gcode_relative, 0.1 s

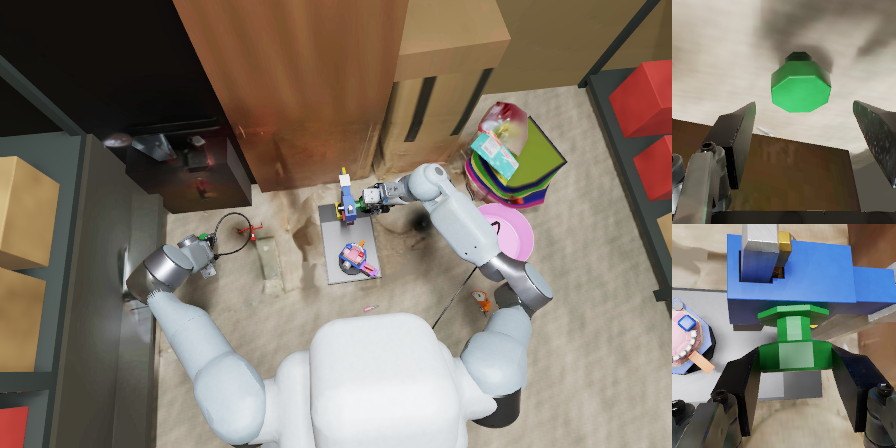R 539 -82 282, 20 51 -84, 97 4 25, 42. L 552 499 62, 47 19 -86, -38 92 0, 61. Camera 51 38 1493, 34 -2 -94, -11 -99 -1

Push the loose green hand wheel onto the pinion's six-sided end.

T1 G91 G1 X0.0 Y0.0 Z0.0 A0.0 B0.0 C0.0 S27.8
T2 G91 G1 X1.8 Y1.3 Z-3.5 A0.0 B0.0 C0.0 S62.1
